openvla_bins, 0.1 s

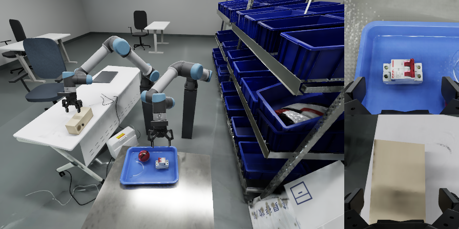R -777 -21 1212, -2 97 23, -100 -3 5, 85. L -64 184 893, 4 100 9, -100 4 -4, 85. Camera 845, 0 -78 -62

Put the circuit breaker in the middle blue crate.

129 130 130 129 126 132 255 128 132 129 128 128 128 216
